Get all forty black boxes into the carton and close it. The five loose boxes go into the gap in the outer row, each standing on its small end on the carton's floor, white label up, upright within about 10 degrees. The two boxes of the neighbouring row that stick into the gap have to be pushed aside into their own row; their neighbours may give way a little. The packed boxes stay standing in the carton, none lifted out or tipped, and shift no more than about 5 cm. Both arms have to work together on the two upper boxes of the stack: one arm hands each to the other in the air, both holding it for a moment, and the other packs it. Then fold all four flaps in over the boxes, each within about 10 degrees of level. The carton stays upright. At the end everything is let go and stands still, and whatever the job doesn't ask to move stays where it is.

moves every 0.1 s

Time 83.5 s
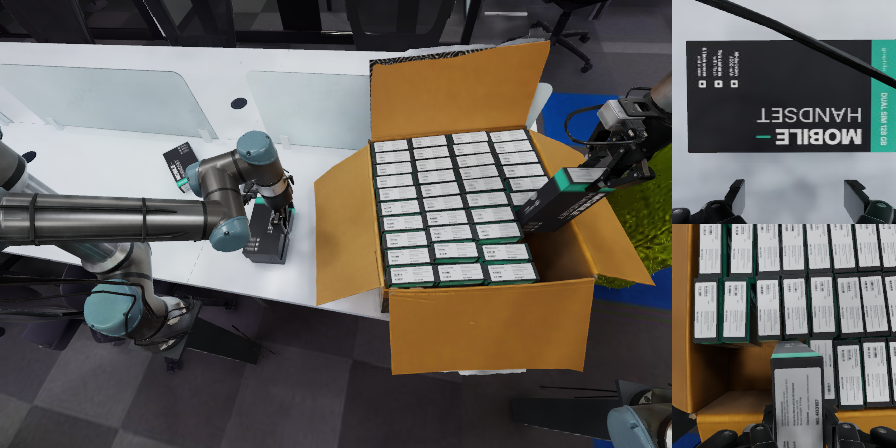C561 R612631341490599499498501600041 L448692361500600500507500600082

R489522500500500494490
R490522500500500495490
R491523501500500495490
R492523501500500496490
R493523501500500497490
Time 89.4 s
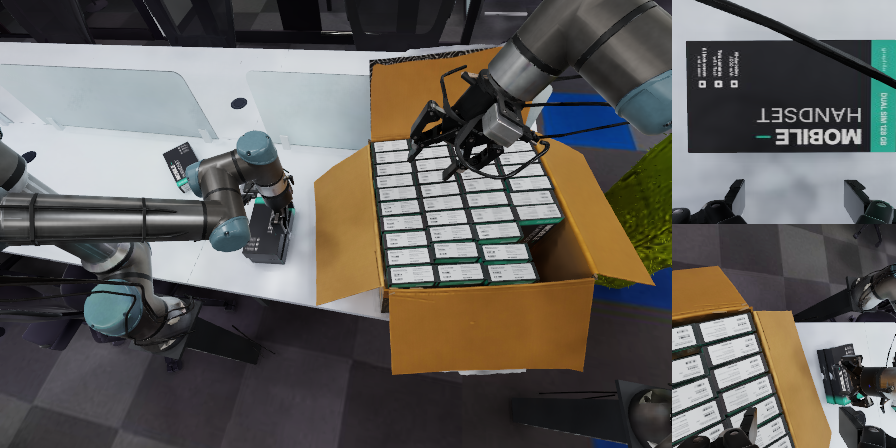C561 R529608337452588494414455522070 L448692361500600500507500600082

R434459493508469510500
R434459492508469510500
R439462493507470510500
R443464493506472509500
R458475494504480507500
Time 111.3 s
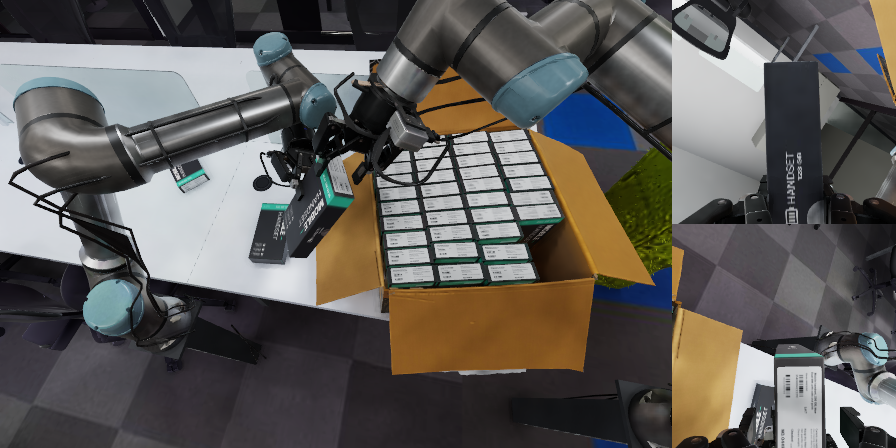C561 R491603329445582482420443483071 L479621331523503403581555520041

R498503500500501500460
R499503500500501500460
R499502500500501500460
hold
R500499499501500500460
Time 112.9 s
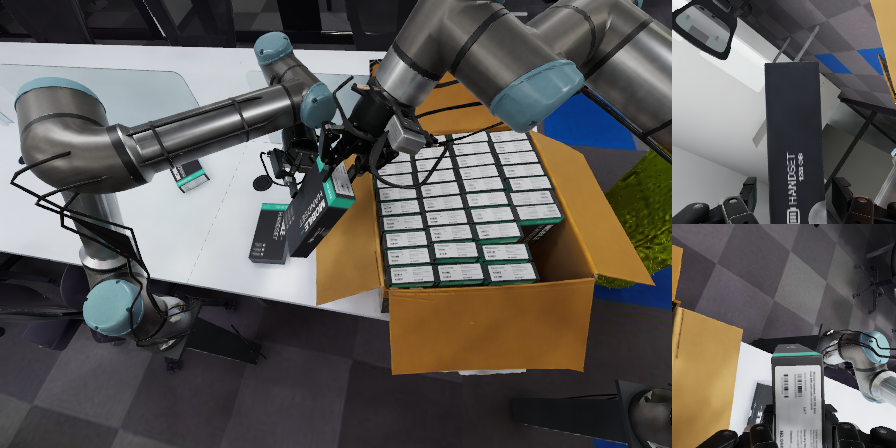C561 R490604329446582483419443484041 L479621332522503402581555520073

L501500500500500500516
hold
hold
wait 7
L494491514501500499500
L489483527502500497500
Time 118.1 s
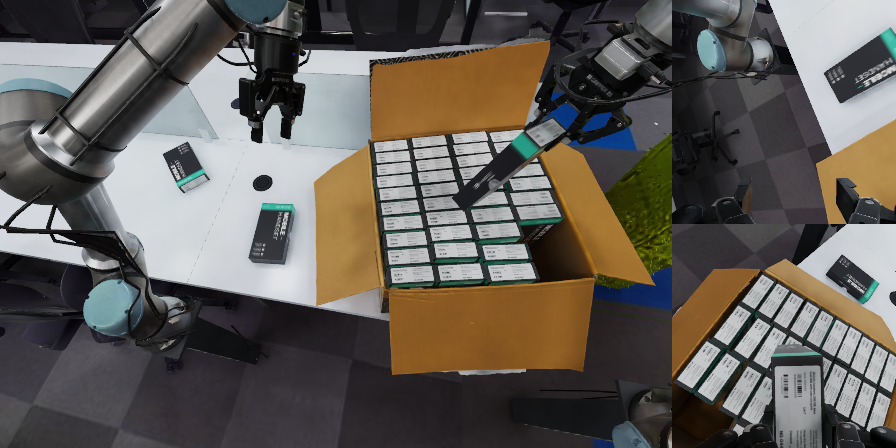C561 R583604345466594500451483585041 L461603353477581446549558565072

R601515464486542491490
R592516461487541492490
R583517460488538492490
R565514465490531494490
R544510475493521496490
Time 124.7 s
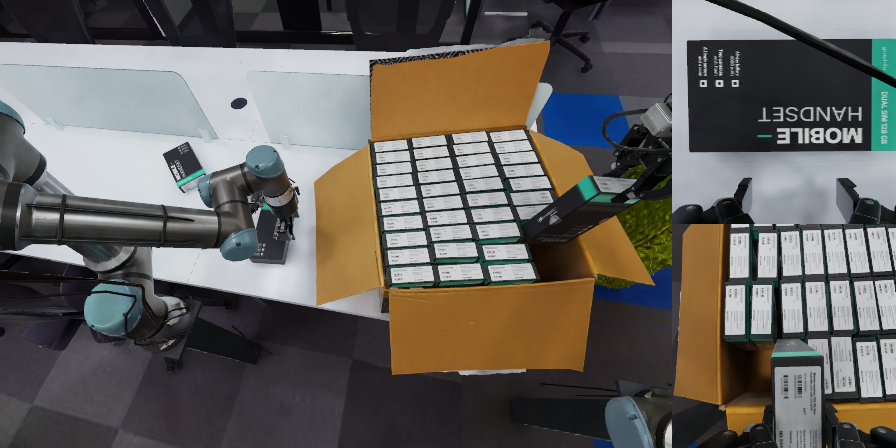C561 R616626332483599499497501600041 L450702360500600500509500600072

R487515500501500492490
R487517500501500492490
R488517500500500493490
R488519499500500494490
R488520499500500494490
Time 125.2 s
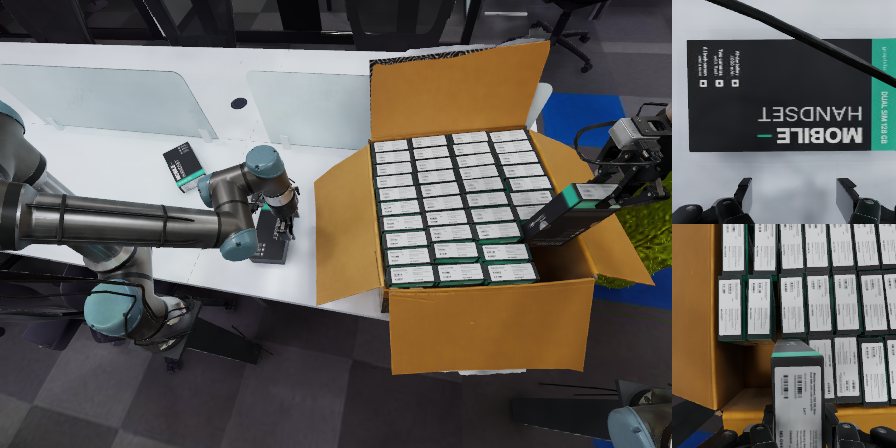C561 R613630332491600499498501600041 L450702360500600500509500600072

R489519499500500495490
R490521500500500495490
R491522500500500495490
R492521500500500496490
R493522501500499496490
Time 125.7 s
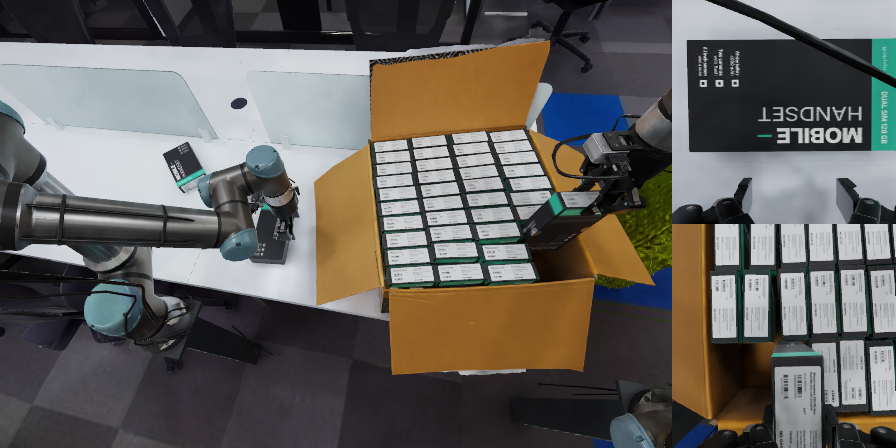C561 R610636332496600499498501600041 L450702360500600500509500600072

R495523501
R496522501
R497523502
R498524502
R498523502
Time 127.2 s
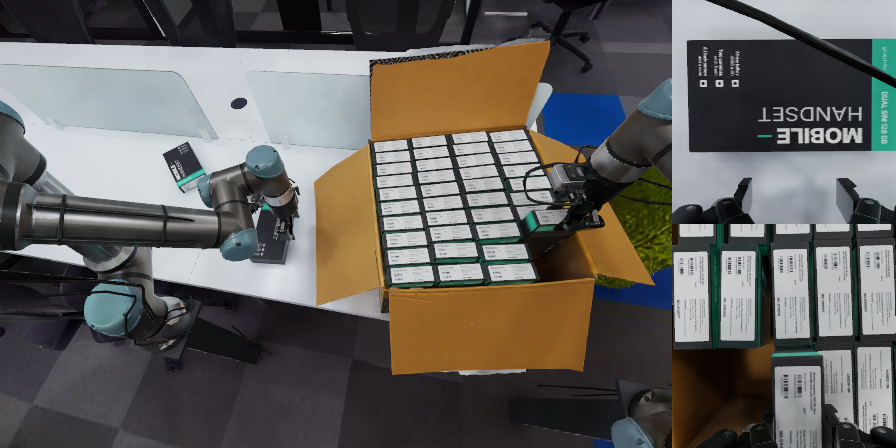C561 R608656334498600500497500600041 L450702360500600500509500600072

R499520500
R499518500
R499516500
R500512500
R500508500
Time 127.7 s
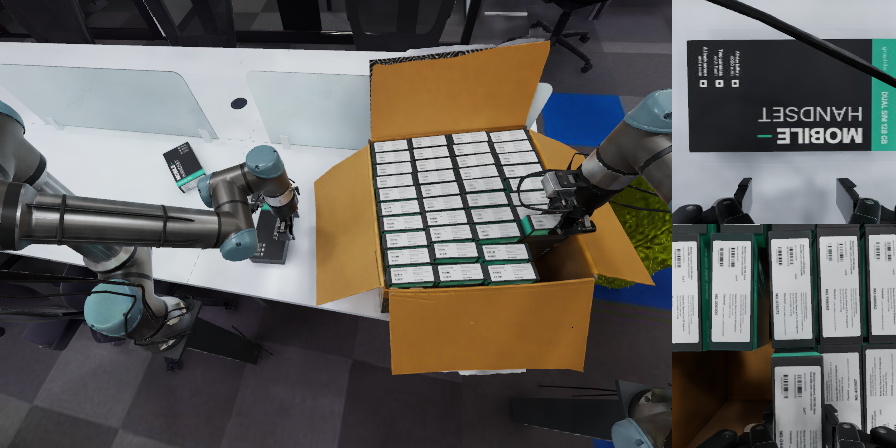C561 R608661334499600500497500600041 L450702360500600500509500600072

R500505500500500500515
R500503500500500500515
R500502499500500500515
R500501499500500500515
R500501499500500500515
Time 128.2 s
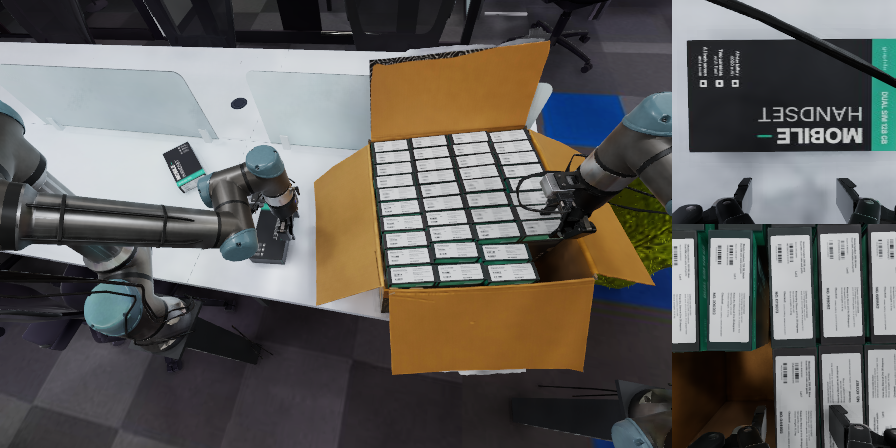C561 R608662334499600500497500600055 L450702360500600500509500600072

hold
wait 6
R495490501500498501500
R490481501501495502500
R474471501503488504500
R460465501504481506500
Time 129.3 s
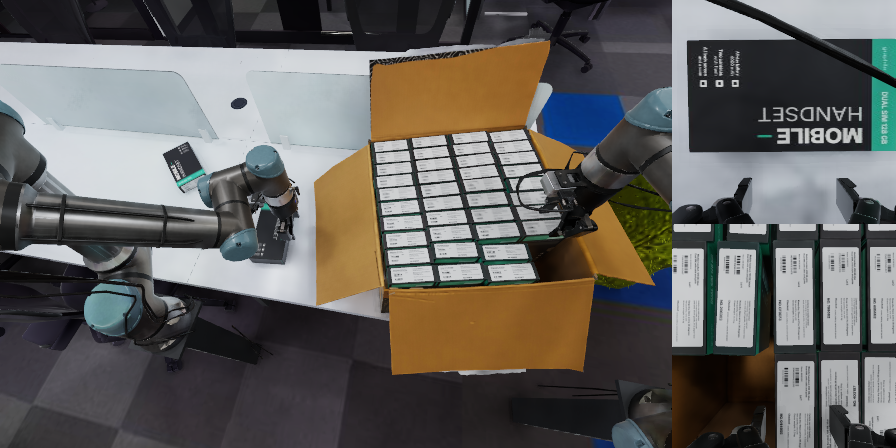C561 R605658334497600500493499600056 L450702360500600500509500600072

R448461501506476508500
R441459501506472509500
R437459501507470510505
R435459501507469510505
R435459501507469511506
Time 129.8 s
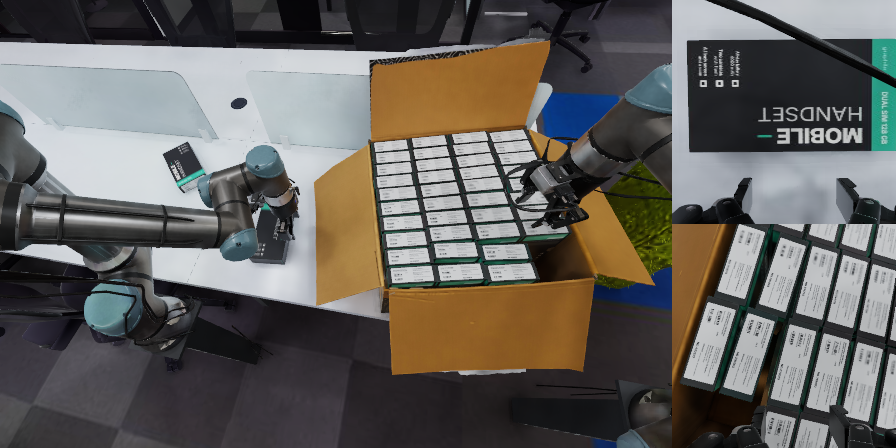C561 R588646334487599505466491593057 L450702360500600500509500600072

R434459501507469511506
R434458501507469511505
R434458500507469511500
R434458500507469510500
R434459500507469510500
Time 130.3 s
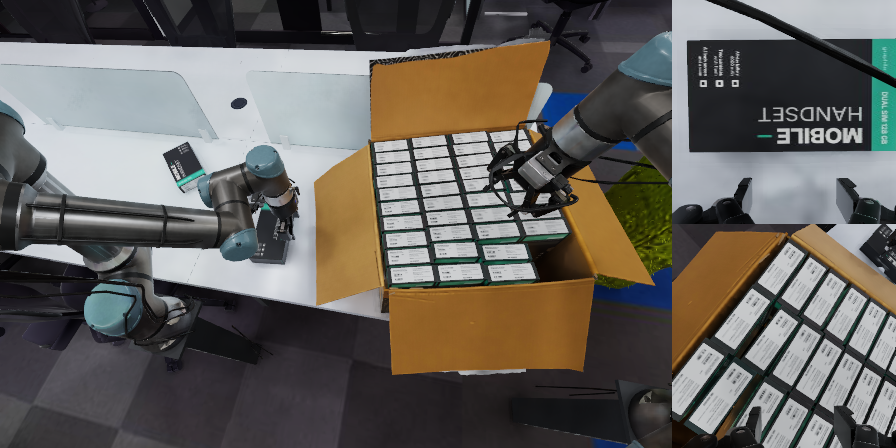C561 R568633334474596506439479577063 L450702360500600500509500600072

R434459500507469510500
R434459500507468510500
R434459500507468511500
R434459501507468511500
R434459501507469511505
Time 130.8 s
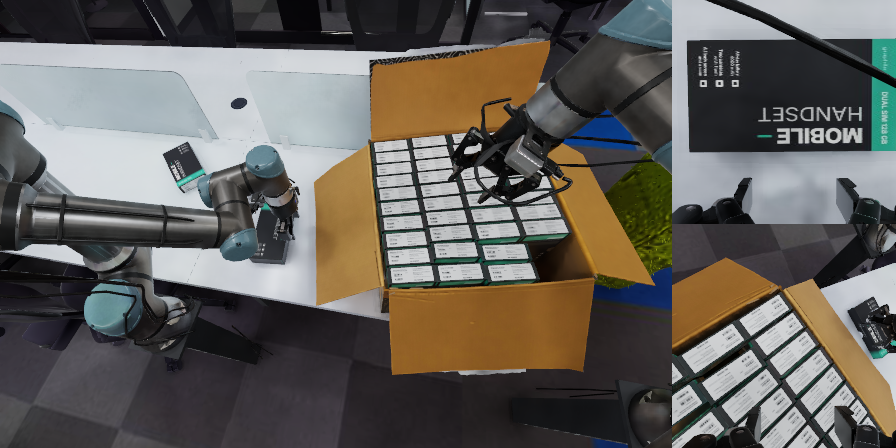C561 R549621334462593502421467551063 L450702360500600500509500600072

R434459500507469511505
R434459500507469510507
R434459500507469510507
R434459500507469510505
R434459500507469511500
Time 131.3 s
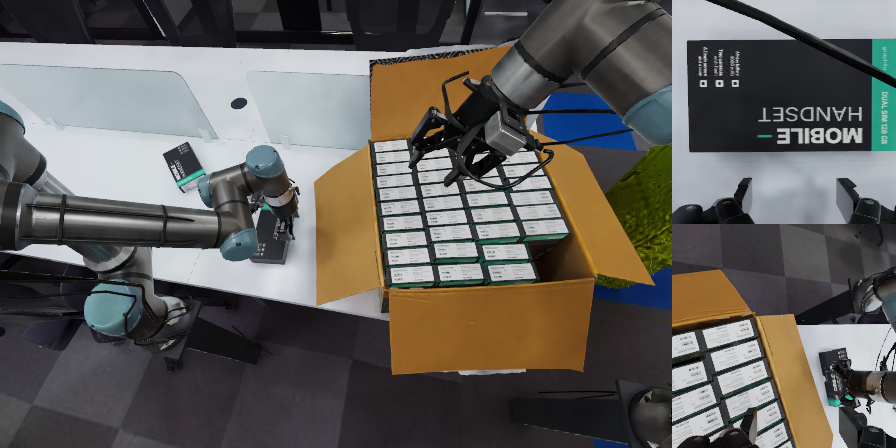C561 R529608333453588495413455521070 L450702360500600500509500600072

R434459500507468511500
R434459500507468511500
R439462500507470510500
R443465500506473509500
R458475499504480507500
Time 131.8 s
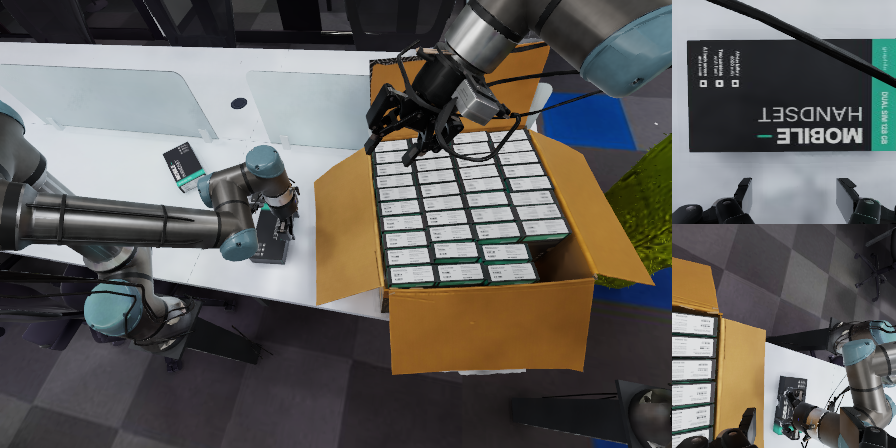C561 R510596333447583485417445491071 L450702360500600500509500600072

R472484499503487504500
R484492500501493503500
R492497500501496501500
R496499501
R498501501
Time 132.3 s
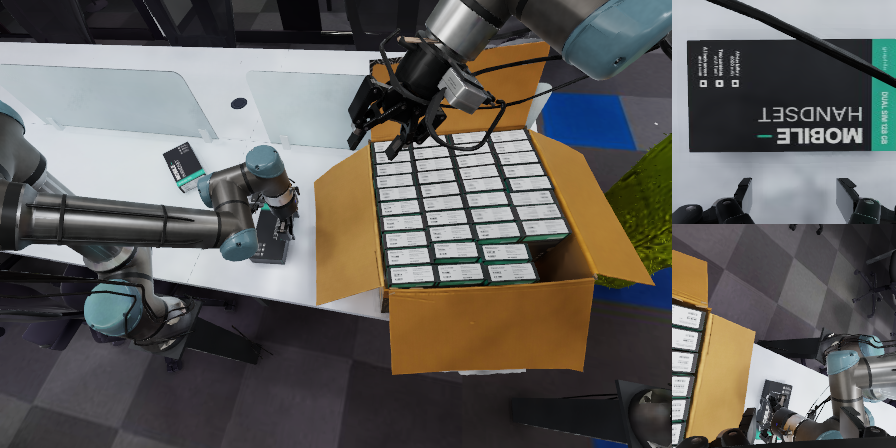C561 R505592333446582482420443482071 L450702360500600500509500600072

hold
hold
hold
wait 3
L500506500
L500512500
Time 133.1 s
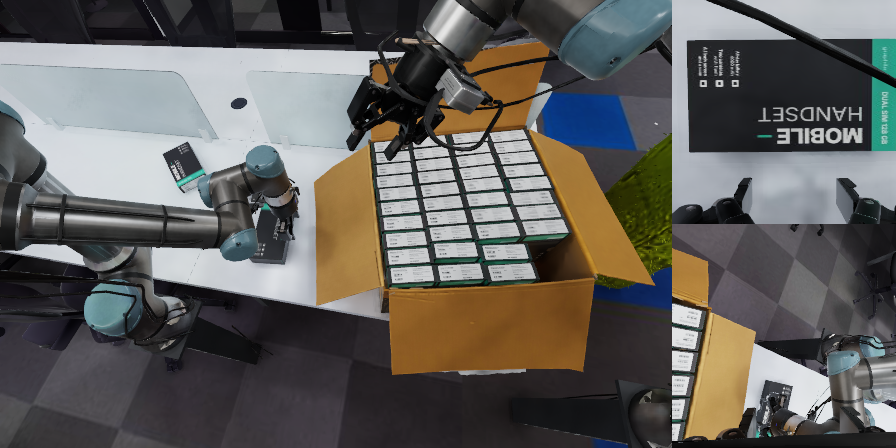C561 R505593333446582482420443482071 L450702360500600500509500600072

L500513500
L499517500
R500498499 L499519500
R500498499 L498520500
L497522501
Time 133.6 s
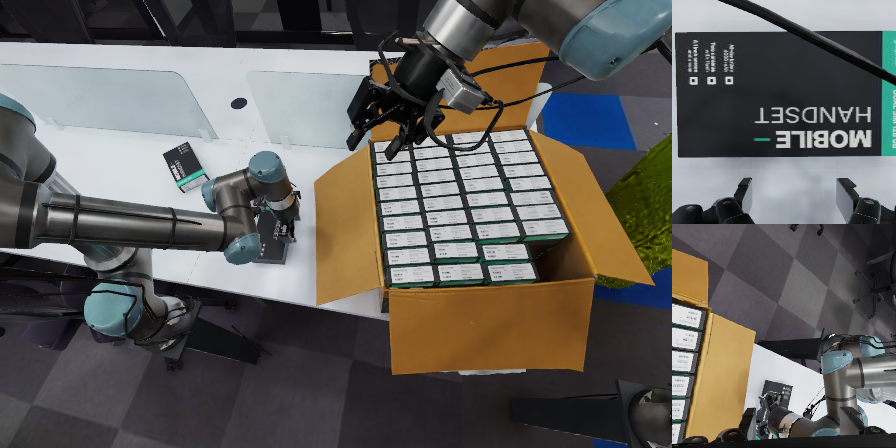C561 R505593333446582482420443482071 L450707360500600500509500600072

L497523501
L496523501
L491518502500499500500
L486514502500498500500
L482509503500497500500
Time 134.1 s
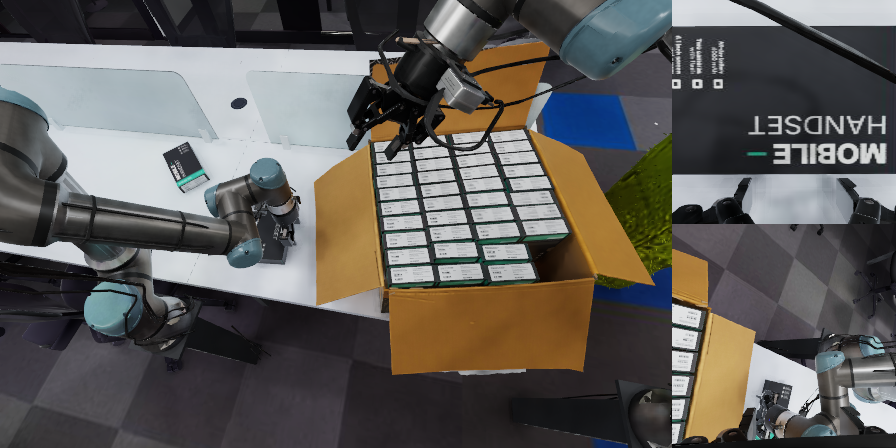C561 R505593333446582482420443482071 L448713360500600500509500600072

L479506504500494500500
L478503505500492500500
L477501506500490500500
L479500506500491500500
L478500506500490500500
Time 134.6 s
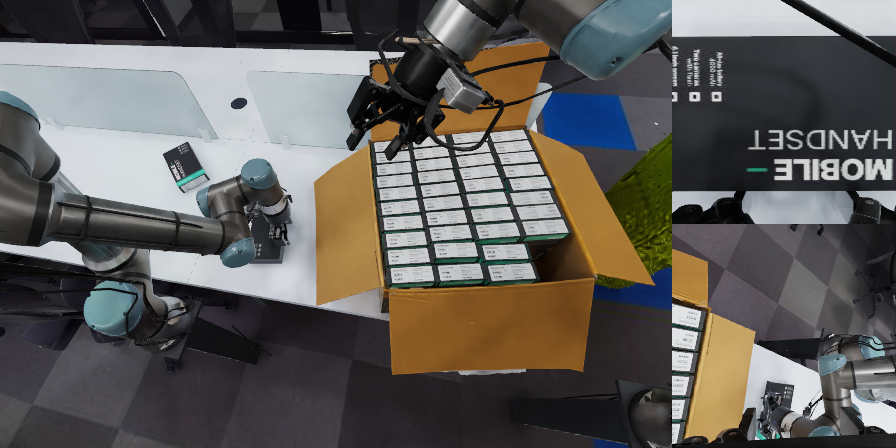C561 R505593333446582482420443482071 L441714362500600500501500600072

L478500506500490500500
L477499506500489500500
L479499505500490500500
L478499504500490500500
L478499503500490500500
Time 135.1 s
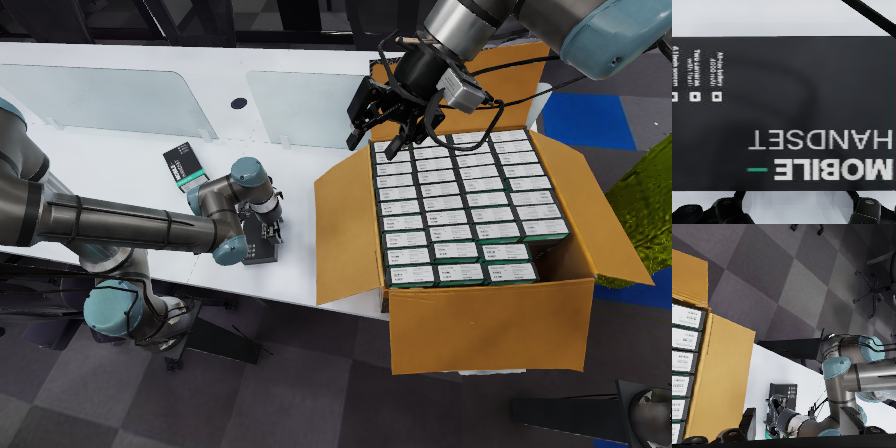C561 R505593333446582482420443482071 L435714363499600500490500600072

L476500503500490499500
L478500502500491499500
L478500500500494499500
L477500499500496500500
L477499498
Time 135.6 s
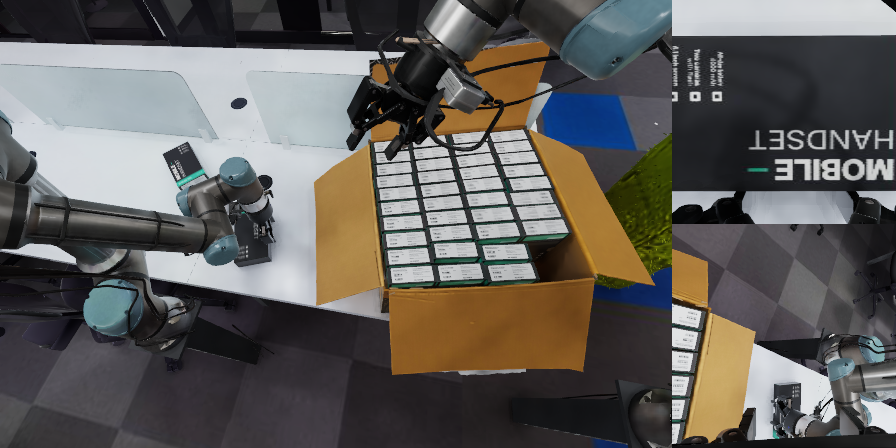C561 R505593333446582482420443482071 L428715364500600500483500598072

L478499497
L478499497
L477500496
L476500496
L478500496
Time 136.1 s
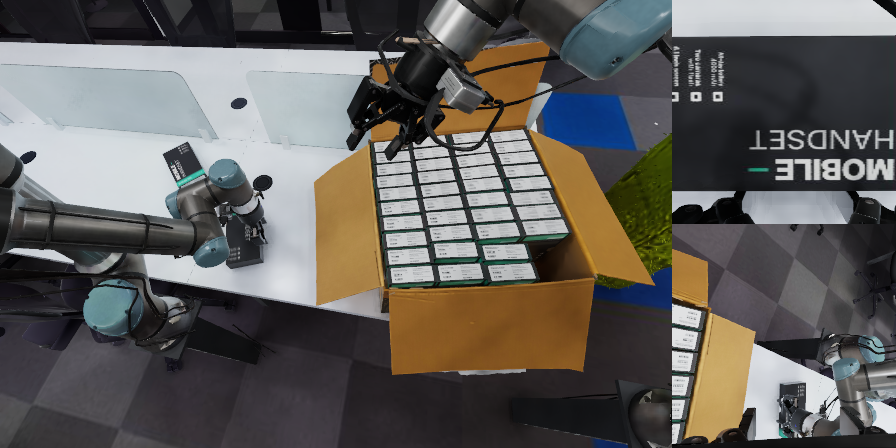C561 R505593333446582482420443482071 L421714362500600500482500598072

L478499496
L477499496
L476499496
L478500497
L477500497
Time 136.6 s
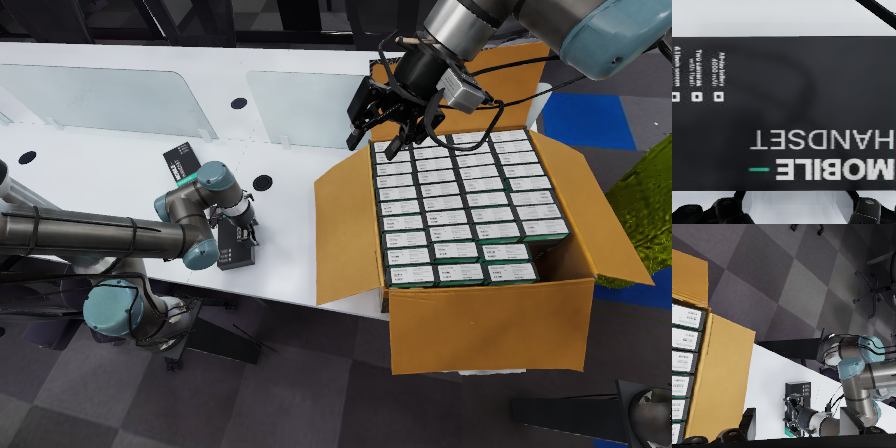C561 R505593333446582482420443482071 L415714361500600500482500598072

L477500496
L477500496
L478500496
L478500496
L477500496
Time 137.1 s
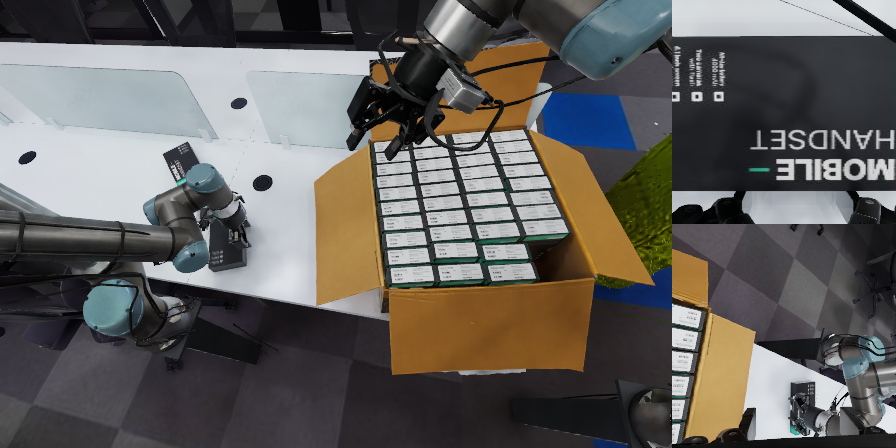C561 R505593333446582482420443482071 L408714360500600500482500598072

L476500496
L476500496
L475500496
L475500496
L475500496
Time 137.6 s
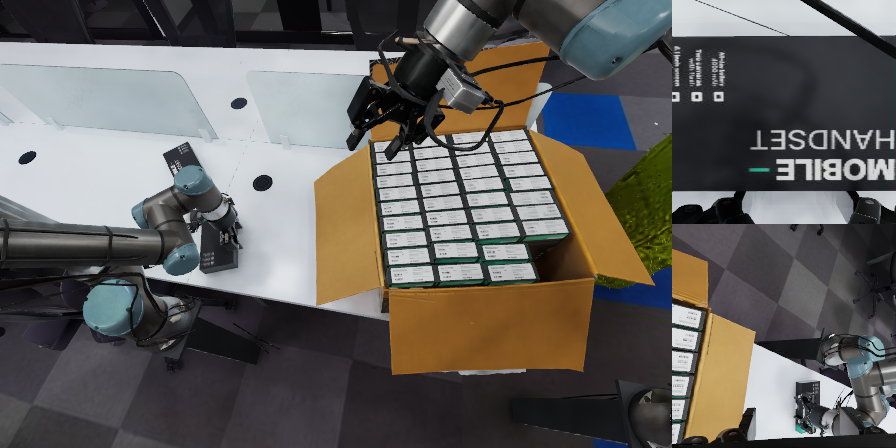C561 R505593333446582482420443482071 L401714359500600500482500598072

L479500496
L479500496
L479500496
L477500496
L478500496
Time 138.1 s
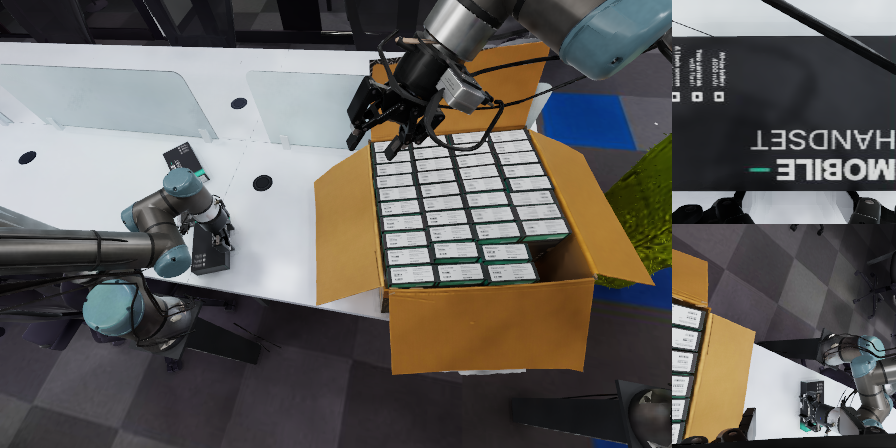C561 R505593333446582482420443482071 L395714357500600500482500598072

L477500496
L477500496
L476500496
L478500496
L477500496
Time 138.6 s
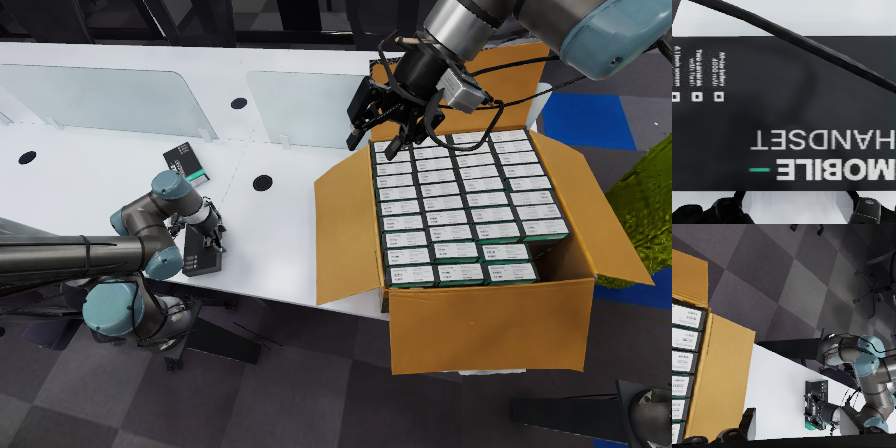C561 R505593333446582482420443482071 L388714356500600500482500598072

L477500496
L476500496
L478500496
L477500496
L477500496
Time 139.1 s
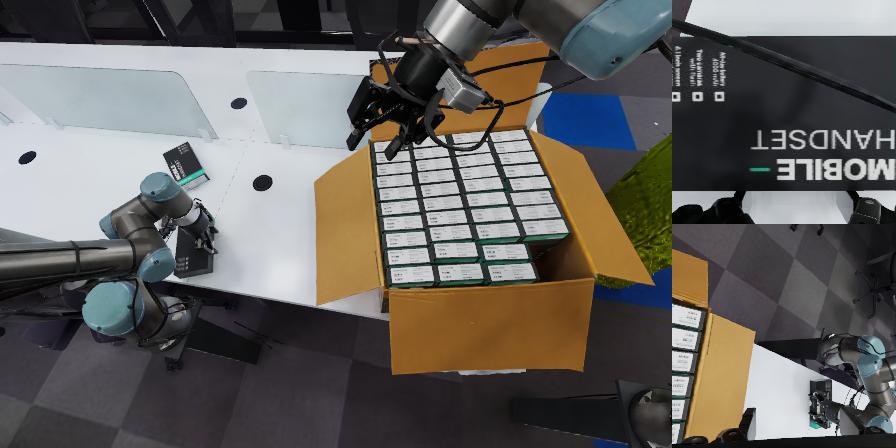C561 R505593333446582482420443482071 L382714355500600500482500598072

L476500495
L475500495
L475500495
L475500495
L475500495
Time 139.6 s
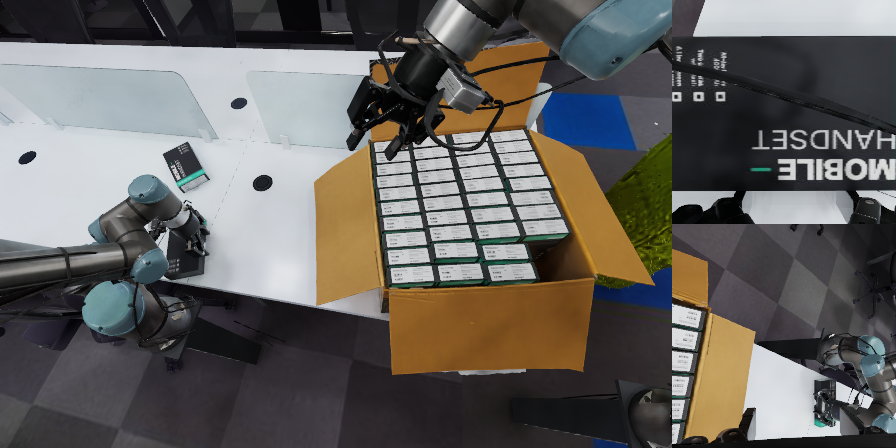C561 R505593333446582482420443482071 L374714354500600500482500598072

L479500496
L479500496
L479500496
L477500496
L478500496
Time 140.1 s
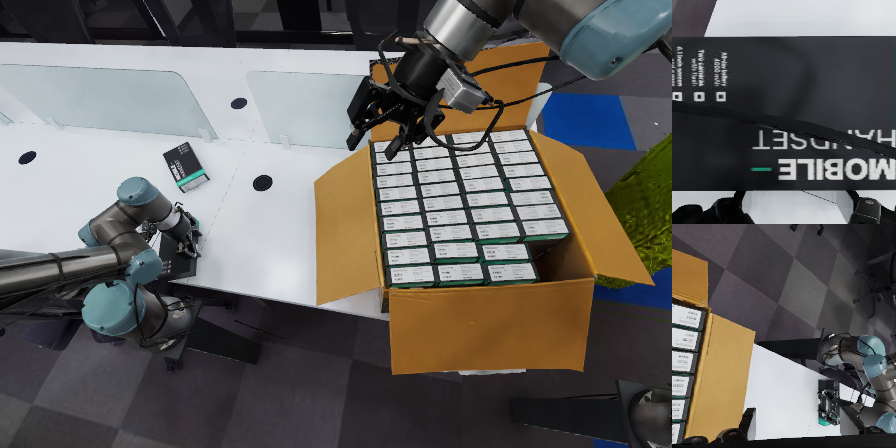C561 R505593333446582482420443482071 L368714352500600500482500598072

L477501496
L477501496
L476501496
L478500496
L477500496
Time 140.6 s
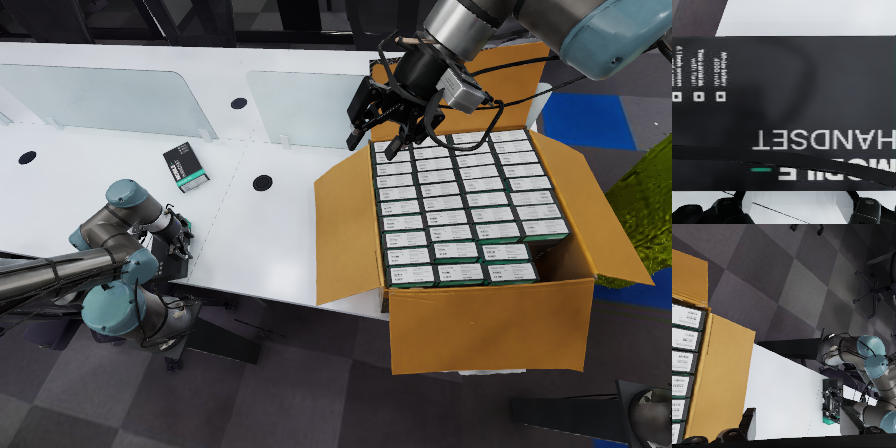C561 R505593333446582482420443482071 L361714351500600500482500598072

L477500495
L476500495
L478500495
L477500495
L477500495
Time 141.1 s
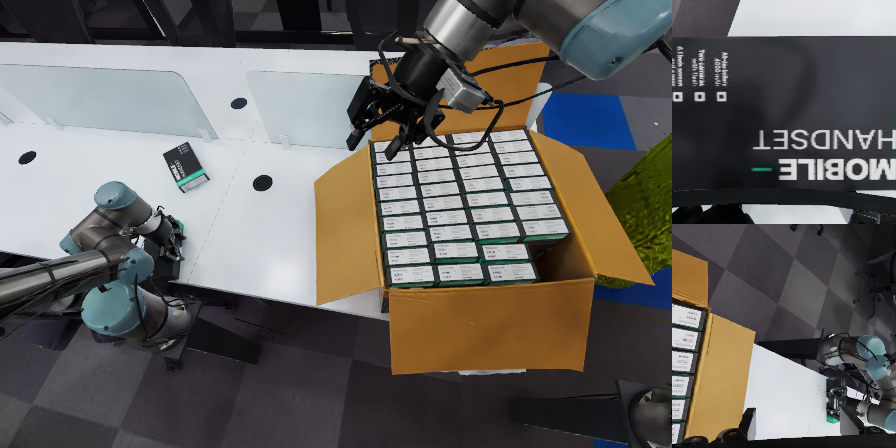C561 R505593333446582482420443482071 L355714350500600500482500598072

L476500495
L476500495
L475501495
L475501495
L475501495
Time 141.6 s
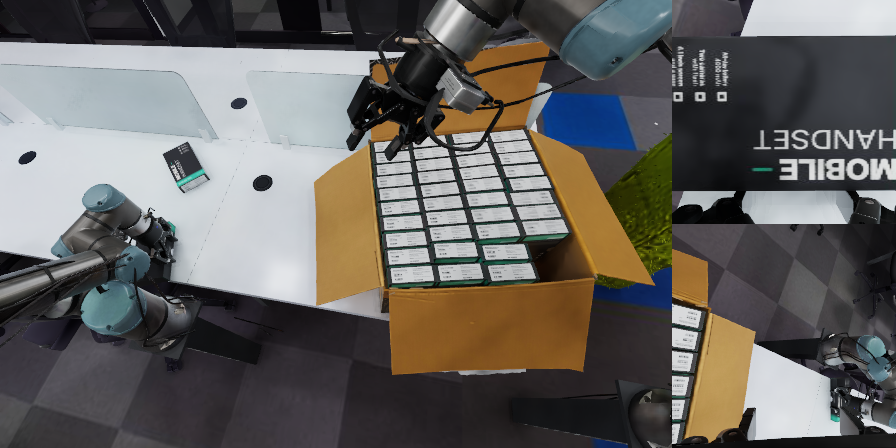C561 R505593333446582482420443482071 L347714348500600500482500598072

L480500496
L480500496
L479500496
L478500496
L479500497
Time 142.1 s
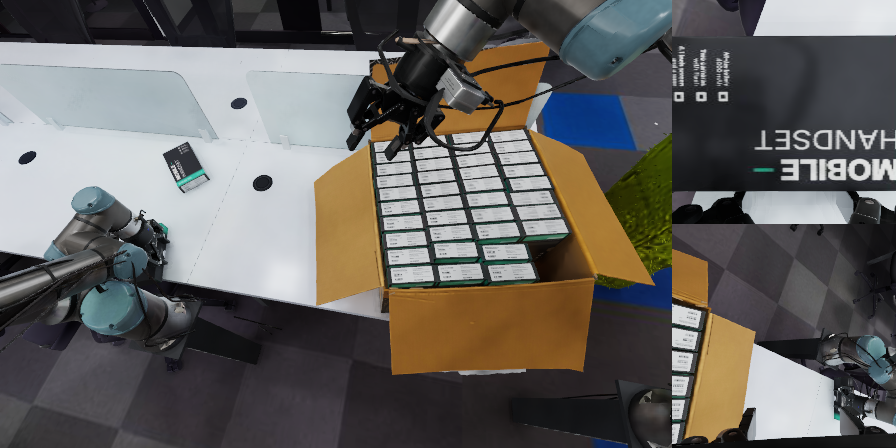C561 R505593333446582482420443482071 L341714347500600500482500598072

L478500497
L477500497
L477500497
L478500497
L478499497
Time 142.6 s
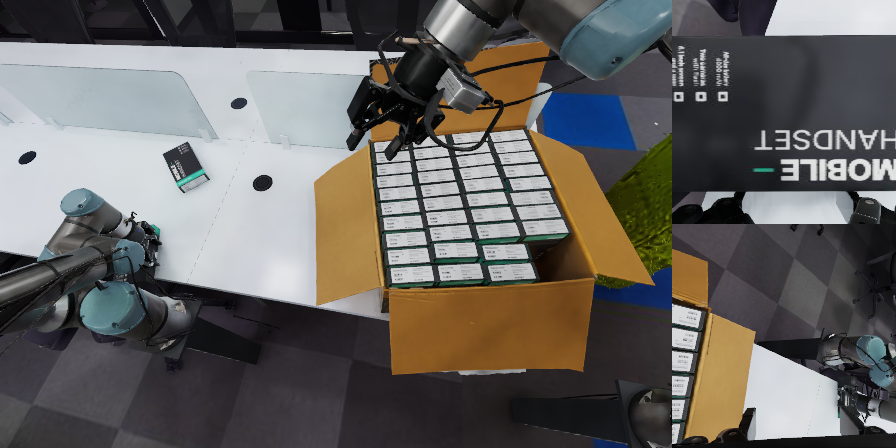C561 R505593333446582482420443482071 L334714346500600500482500598072

L477499497
L477499497
L478500497
L478500497
L477500496
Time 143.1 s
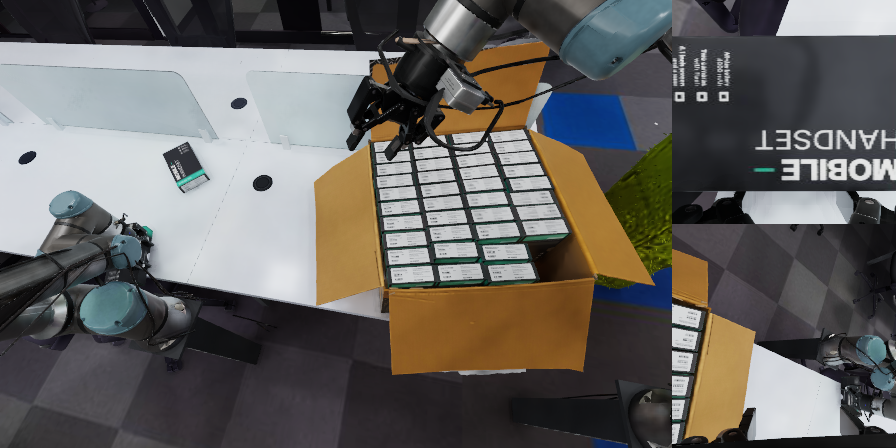C561 R505593333446582482420443482071 L328714345500600500482500598072

L477500496
L478500497
L478499496
L477499496
L480499496500501500500
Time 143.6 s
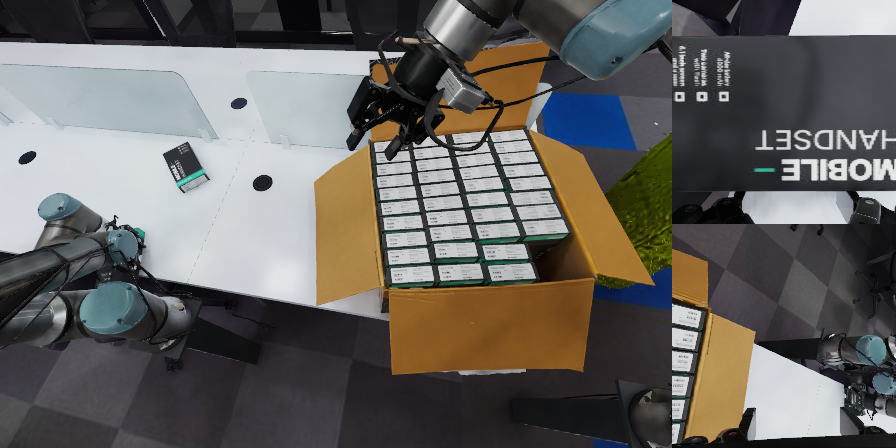C561 R505593333446582482420443482071 L321714343500600500482500598072

L484500497
L488500498
L493499499
L497497500
L503479501
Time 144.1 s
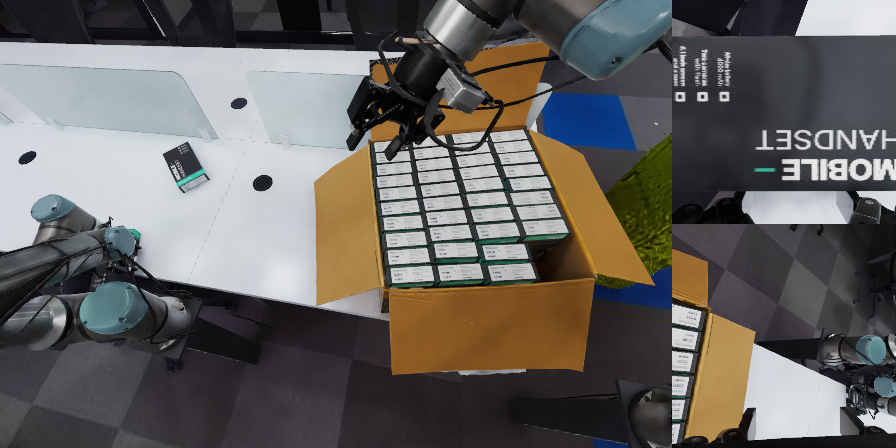C561 R505593333446582482420443482071 L318714342500600500483500598072

L507460501
L500443498495496496500
L491431495490492493500
L480428490485488489500
L471428487482484487500
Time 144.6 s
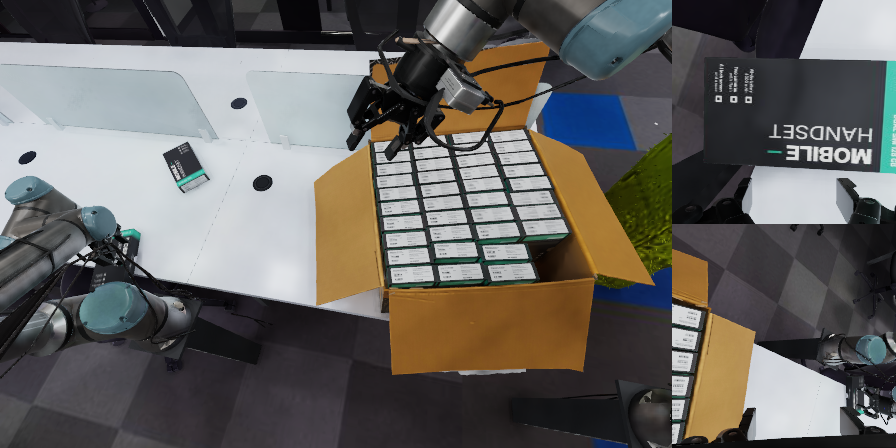C561 R505593333446582482420443482071 L317698342505600493477508597072

L466429484479482485500
L463431483478481484500
L462432483477481484500
L461432484477480483500
L461433484477480483500
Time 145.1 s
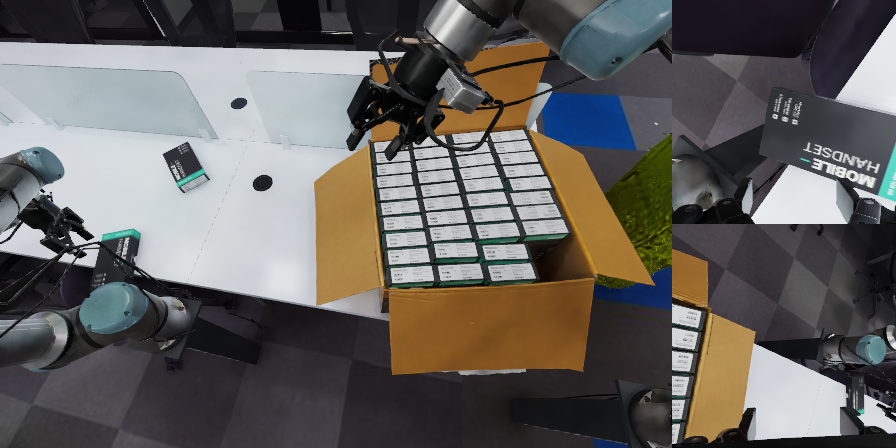C561 R505593333446582482420443482071 L306678337524593473463534586072

L461433484477480483500
L461433484477480484500
L461433484477480484500
L461433484477480484500
L460433485477480484500
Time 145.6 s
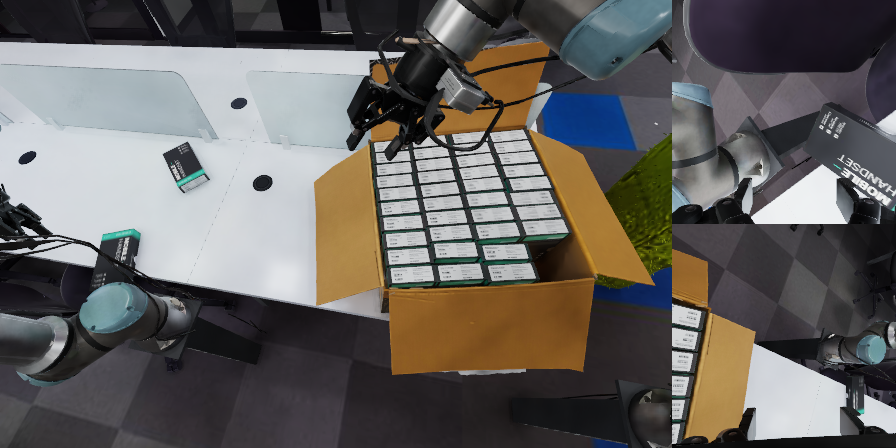C561 R505593333446582482420443482071 L294658332546579460455560566072

L463437486479481485500
L465441487480483486500
L474457490485487489500
L483472494490492493500
L491484496495495496500
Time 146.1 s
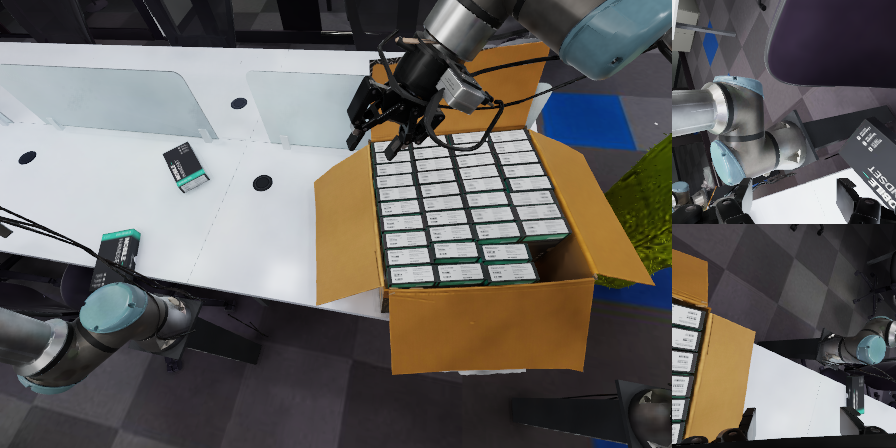C561 R505593333446582482420443482071 L285642328562564455455576546072

L496492498497498498500
L498496499
L499498500
hold
hold
